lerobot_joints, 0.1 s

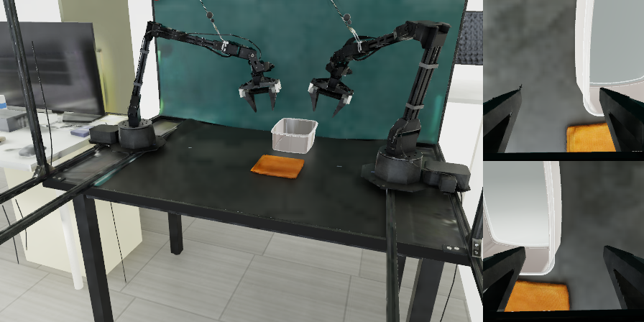R joints -42 -10 30 1 54 49, 228 -198 154, 17 23 -96, -2 -97 -23, 62. L joints 26 17 -2 4 61 -67, 225 29 144, 16 -20 -97, 2 -98 20, 62. Camera -1180 -363 522, 87 30 -38, 33 -95 0
{"right_j1.pos": -41.7, "right_j2.pos": -10.4, "right_j3.pos": 29.9, "right_j4.pos": 1.5, "right_j5.pos": 53.9, "right_j6.pos": 49.1, "right_grip.pos": 98, "left_j1.pos": 26.1, "left_j2.pos": 16.5, "left_j3.pos": -1.9, "left_j4.pos": 4.3, "left_j5.pos": 61.4, "left_j6.pos": -67.0, "left_grip.pos": 98}

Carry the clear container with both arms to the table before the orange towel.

{"right_j1.pos": -42.1, "right_j2.pos": -10.5, "right_j3.pos": 29.7, "right_j4.pos": 1.0, "right_j5.pos": 54.5, "right_j6.pos": 48.8, "right_grip.pos": 100, "left_j1.pos": 26.2, "left_j2.pos": 15.6, "left_j3.pos": -2.0, "left_j4.pos": 4.7, "left_j5.pos": 61.7, "left_j6.pos": -66.5, "left_grip.pos": 100}
